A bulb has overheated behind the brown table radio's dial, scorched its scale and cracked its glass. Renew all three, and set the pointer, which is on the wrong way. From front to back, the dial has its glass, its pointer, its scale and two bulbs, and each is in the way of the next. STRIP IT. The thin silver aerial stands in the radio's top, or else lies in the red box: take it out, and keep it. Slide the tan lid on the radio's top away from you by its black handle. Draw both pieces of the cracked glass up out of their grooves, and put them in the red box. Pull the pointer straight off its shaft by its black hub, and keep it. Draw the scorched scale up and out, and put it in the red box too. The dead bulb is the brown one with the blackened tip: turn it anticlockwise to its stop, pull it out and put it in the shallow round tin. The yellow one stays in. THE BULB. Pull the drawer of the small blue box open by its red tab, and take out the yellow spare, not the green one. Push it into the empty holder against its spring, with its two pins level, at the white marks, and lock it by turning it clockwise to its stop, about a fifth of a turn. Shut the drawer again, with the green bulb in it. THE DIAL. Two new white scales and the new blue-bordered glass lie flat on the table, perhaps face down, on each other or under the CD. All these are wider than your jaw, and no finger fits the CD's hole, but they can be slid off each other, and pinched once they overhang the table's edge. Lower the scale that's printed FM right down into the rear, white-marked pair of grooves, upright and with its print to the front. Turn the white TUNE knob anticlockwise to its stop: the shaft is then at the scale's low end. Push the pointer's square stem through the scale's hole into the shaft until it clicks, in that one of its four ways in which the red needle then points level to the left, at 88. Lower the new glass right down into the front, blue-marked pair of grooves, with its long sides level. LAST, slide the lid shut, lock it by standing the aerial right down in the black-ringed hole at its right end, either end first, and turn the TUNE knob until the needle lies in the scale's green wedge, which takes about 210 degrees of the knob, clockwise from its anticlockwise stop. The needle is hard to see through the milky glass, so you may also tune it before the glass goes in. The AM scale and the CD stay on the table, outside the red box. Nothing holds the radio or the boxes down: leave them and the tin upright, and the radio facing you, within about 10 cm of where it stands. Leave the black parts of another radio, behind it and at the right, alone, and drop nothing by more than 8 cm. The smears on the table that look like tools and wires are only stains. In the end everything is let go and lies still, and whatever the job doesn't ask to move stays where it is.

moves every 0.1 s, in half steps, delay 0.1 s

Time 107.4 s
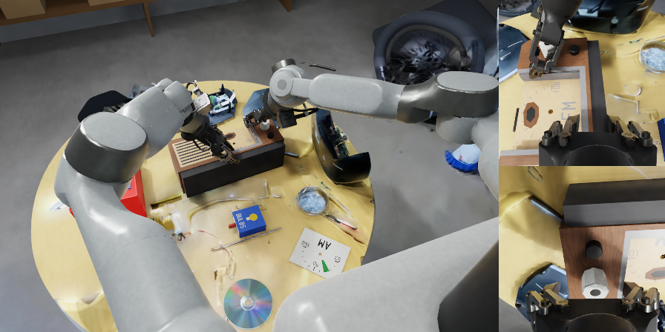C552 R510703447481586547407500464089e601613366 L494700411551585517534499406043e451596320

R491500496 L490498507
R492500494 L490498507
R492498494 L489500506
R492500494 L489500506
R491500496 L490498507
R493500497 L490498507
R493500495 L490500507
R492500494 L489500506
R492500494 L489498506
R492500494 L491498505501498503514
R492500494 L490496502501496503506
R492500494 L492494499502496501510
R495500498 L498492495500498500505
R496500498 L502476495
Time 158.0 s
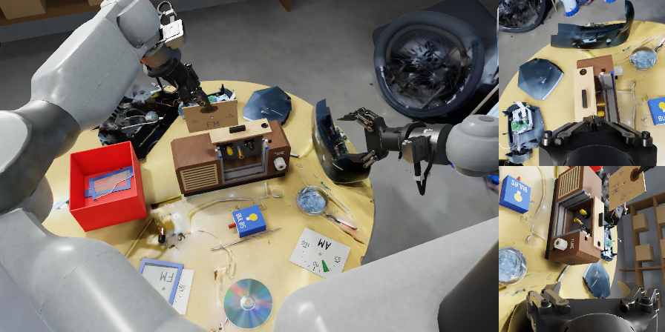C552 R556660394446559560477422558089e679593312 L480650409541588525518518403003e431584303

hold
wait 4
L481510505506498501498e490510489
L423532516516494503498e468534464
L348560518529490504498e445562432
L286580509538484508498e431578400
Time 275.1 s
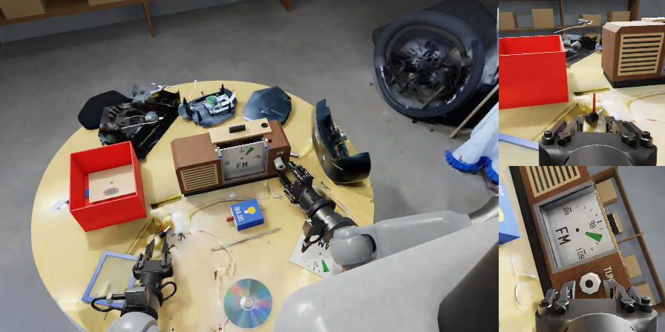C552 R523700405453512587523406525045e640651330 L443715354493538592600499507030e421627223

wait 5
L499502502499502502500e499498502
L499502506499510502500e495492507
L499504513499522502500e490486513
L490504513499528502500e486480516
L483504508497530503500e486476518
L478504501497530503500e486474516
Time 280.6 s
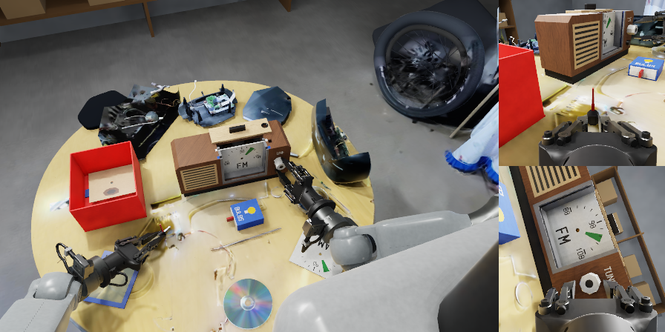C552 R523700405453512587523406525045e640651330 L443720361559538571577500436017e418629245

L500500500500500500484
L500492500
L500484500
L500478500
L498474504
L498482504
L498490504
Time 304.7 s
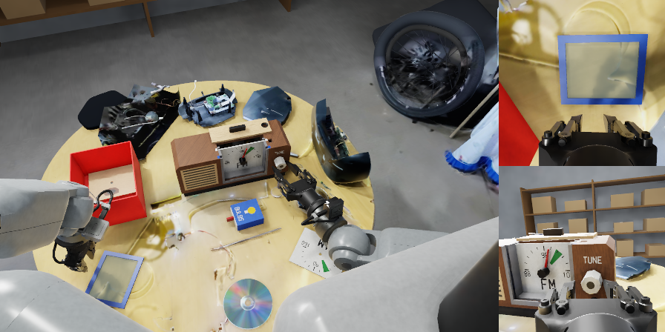C552 R522700405453513587586486549045e641662311 L401717337483598503482500402034e421571283

R504504502507498488494
R503506499499500497488
R503506499499500497488
R501504498500500500488
R501504498500498500488
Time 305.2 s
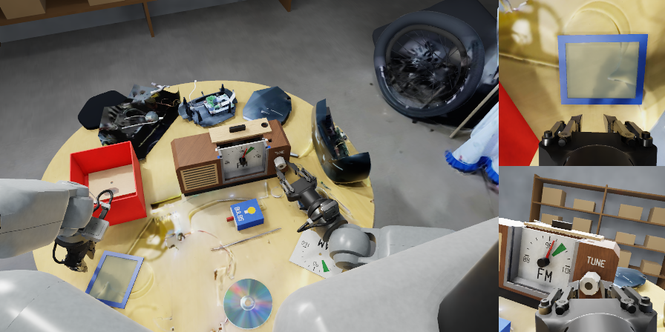C552 R523700406453512588585479548031e641661314 L401717337483598503482500402034e421571283

R499504497498498499488
R499504497498498499494
R499504497500498500494
R499504497486502527494
R499504497470506553504
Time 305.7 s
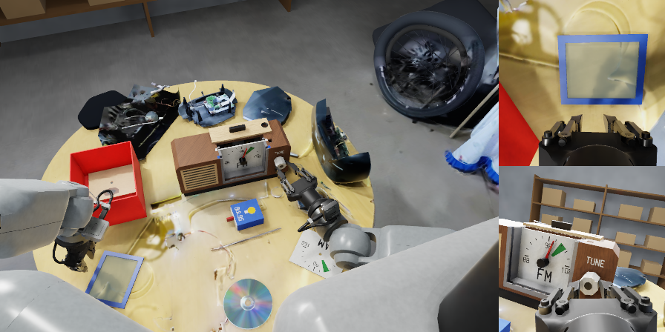C552 R523700406452512587586488549031e641661312 L401717337483598503482500402034e421571283

R499504497464508563500
R499504497464508563500
R500504496464508563500
R500504496464510561500
R498504495480506535500
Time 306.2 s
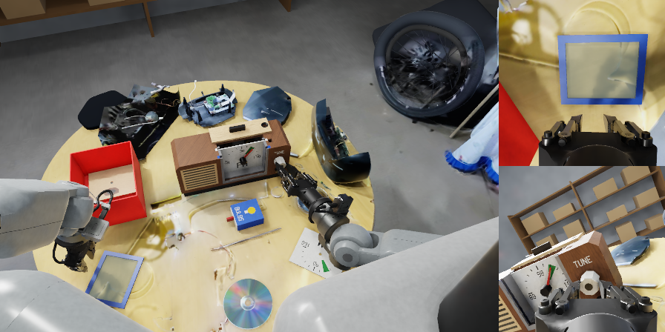C552 R523700406452513587578552535030e641664307 L401717337483598503482500402034e421571283

R498504495493502510500
R498504495499498502517
R497502497500498500517
R499504497500500500513
R503506499e500504491
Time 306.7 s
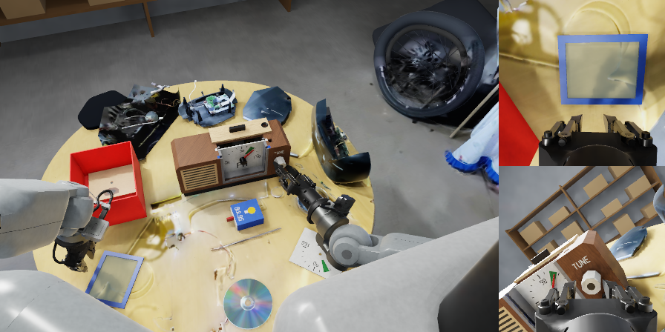C552 R523700406452512587575557533045e640665305 L401717337483598503482500402034e421571283

R501506498
R502506496
R502506496
R501506498
R501504498
R501504498
R501504498
R501504498
R501504498
R501504498
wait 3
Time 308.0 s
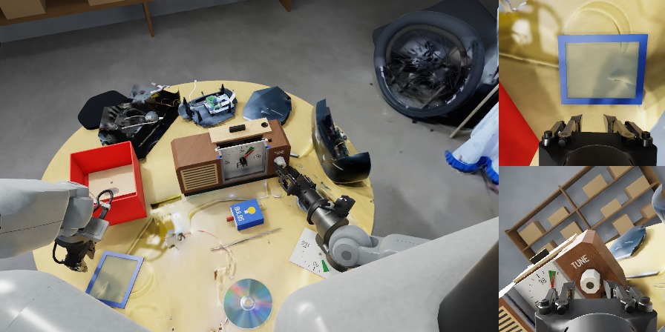C552 R523700405452512587575557533046e642663305 L401717337483598503482500402034e421571283

R508498492501496494500e519486511
R526492476503488479500e554454530
R545486463503484469500e581426544
R547486468503488473500e570430540
R524490484501494487500e535462520
R507496494
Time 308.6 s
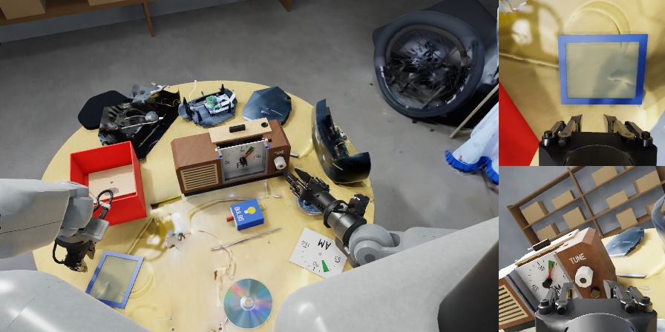C552 R530699399448521583581543540046e652654310 L401717337483598503482500402034e421571283

hold
hold
hold
R499490506503494497500e506488511
R493468521512482488500e520462533
R496442540520466474500e540424559
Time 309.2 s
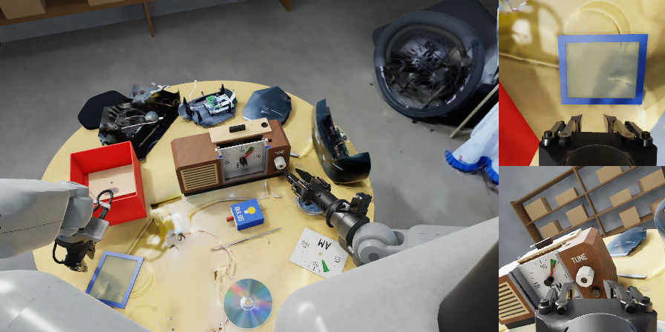C552 R529697399444521580580539546046e656647314 L401717337483598503482500402034e421571283

R511424555525458463500e554386570
R544418563526458455500e564356563
R578422561521462452500e568342539
R608430556515470452500e567342507
R622436549510482458500e558360482
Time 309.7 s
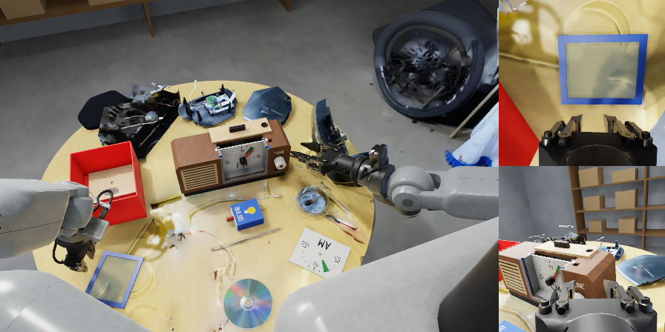C552 R539683409427535559563502577046e667621324 L401717337483598503482500402034e421571283

R611446536505492469500e546394470
R574464520502496481500e527434473
R533482510501498492500e512472488
R510494502
hold
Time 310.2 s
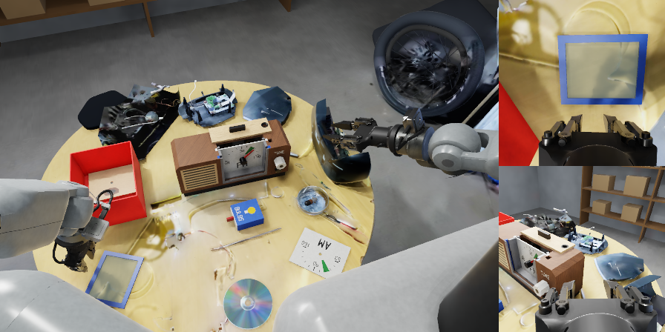C552 R554675414431545556559491580046e675604321 L401717337483598503482500402034e421571283

hold
hold
hold
L500504500500500500514
L500506500500500500514
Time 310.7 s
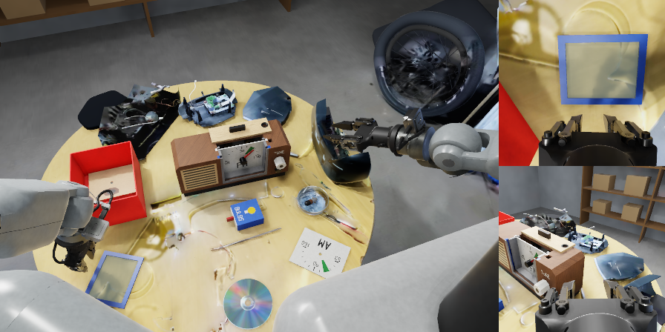C552 R554675414431545556559491580046e675603320 L401717337483598503482500402038e421571283

L500508500500500500523
L501508503500500500516
L501508503500502500524
L501508503500502500517
L501512503500500500515
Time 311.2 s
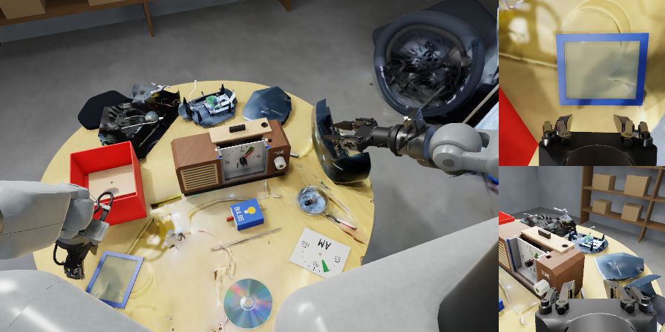C552 R554675414431545556559491580046e675603320 L401719336482598503482500402073e421573284

L503516503500500500507
L504518502
L502518501
L502514501
L501510503
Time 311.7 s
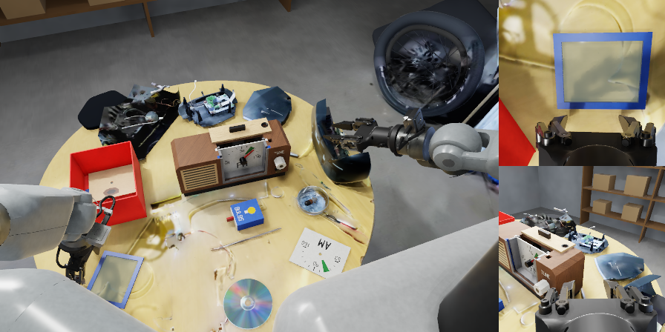C552 R554675414431545556559491580046e675603320 L401723336482598503482499402080e421575285

L502506505
L503506503
L514506502500506500500
L528506501500512500500
L537506501501516498500
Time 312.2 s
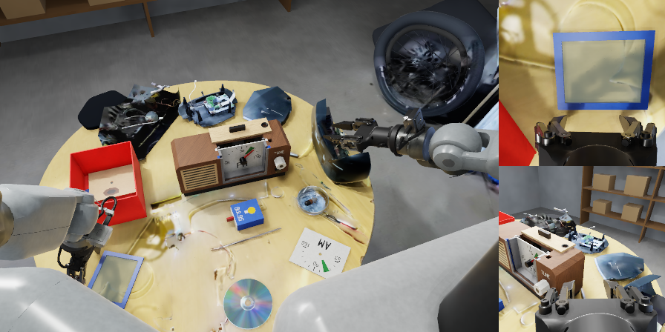C552 R554675414431545556559491580046e675603320 L401723337481598504479499402081e421576286

L544506500500516496500
L500500500500500500500
L500500500500500500500
hold
L507502499
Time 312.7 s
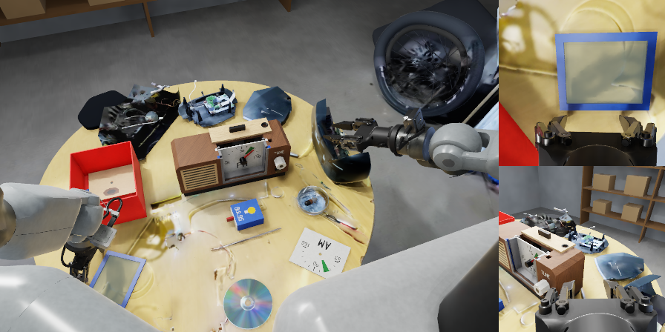C552 R554675414431545556559491580046e675603320 L403723338481598505475500403081e421575286

hold
hold
L501488498e500490496
L500464500e498474484
L498454504e498468479
L500474504e499482488
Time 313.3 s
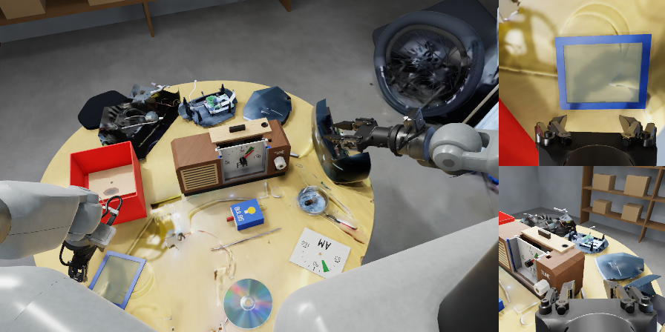C552 R554675414431545556559491580046e675603320 L403718338481598505475500403081e421572285

L501494498
L500500496
hold
hold
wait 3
L498502499500498500460
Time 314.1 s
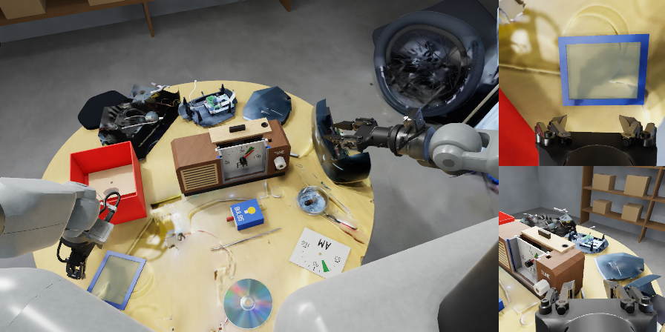C552 R554675414431545556559491580046e675603320 L403717338481598505474500403081e421571284

L498504499500498500460
L498506499501498498460
L499510497499498497473
L498510499499498497485
L499508502500500500494
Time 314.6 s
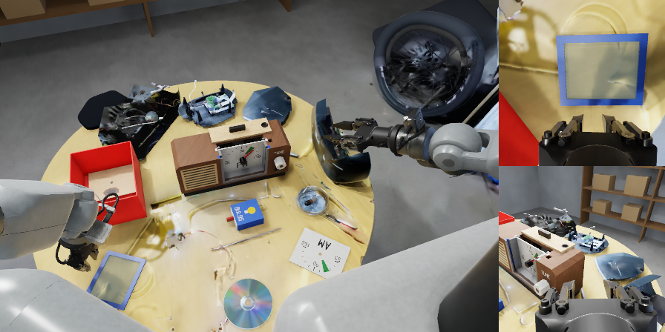C552 R554675414431545556559491580046e675603320 L402718337482598504476500403025e421572284

L499512502
L501516503501500498500
L501520503
L500520504
L501516503
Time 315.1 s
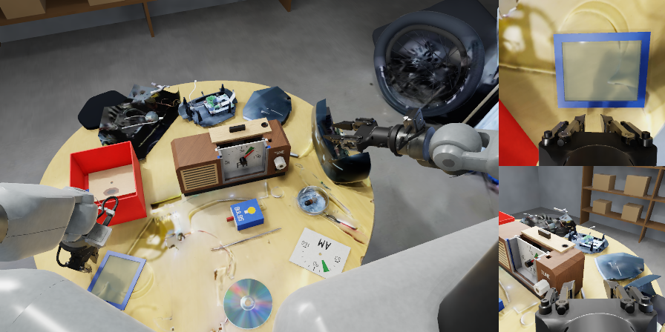C552 R554675414431545556559491580046e675603320 L402722337483598504476500403025e421574285

L503510503
L504510502
L504512502
L515512500500504500500
L528512497500510500500
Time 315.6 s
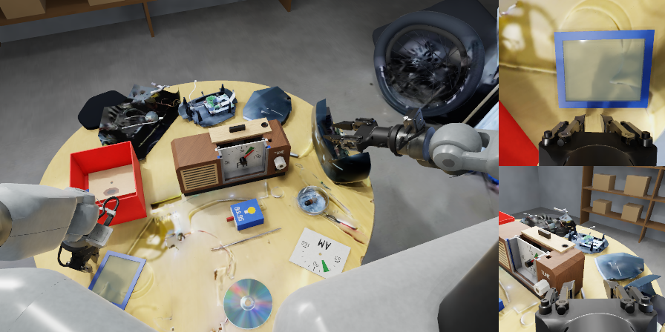C552 R554675414431545556559491580046e675603320 L402722338482598504475500403025e421575285

L537512495499514497500
L548510495500514496500
L553510493498518495500
L552512490498518495500
L500500500500500500500
